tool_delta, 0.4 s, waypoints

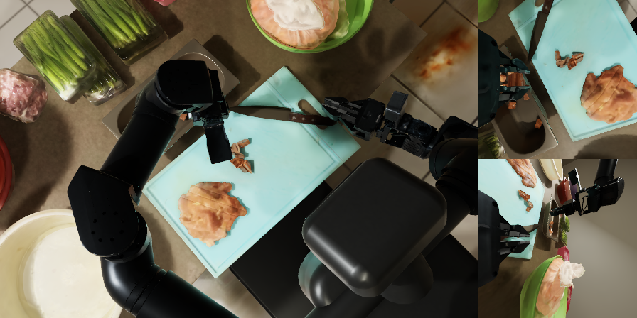R 217 880 268, -85 28 44, 47 6 88, 8. L -75 907 246, -8 100 6, -97 -6 -23, 29. Camera 1012, 0 99 16, 100 0 0

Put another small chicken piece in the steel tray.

R500500500500500500501 L442611528497488457494
